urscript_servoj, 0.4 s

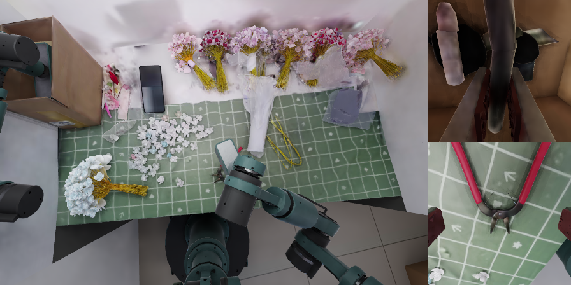R joints 125 -114 39 85 17 -123 -47, 302 -91 81, 0 0 -100, -94 -34 0, 85. L joints -137 -93 102 -48 -4 83 -103, 637 407 52, 20 0 -98, 98 4 20, 10. Camera 287 -20 661, 19 -5 -98, -8 -100 4
servoj([2.1867, -1.9824, 0.6723, 1.4872, 0.3014, -2.1507, -0.8116]) # right
rq_move(2) # right
servoj([-2.3849, -1.6285, 1.7866, -0.8428, -0.0772, 1.4553, -1.8064]) # left
rq_move(225) # left

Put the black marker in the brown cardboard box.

servoj([2.1906, -1.9826, 0.6766, 1.4868, 0.3003, -2.1524, -0.8080]) # right
rq_move(0) # right
servoj([-2.3853, -1.6265, 1.7894, -0.7810, -0.0806, 1.3868, -1.7966]) # left
rq_move(242) # left
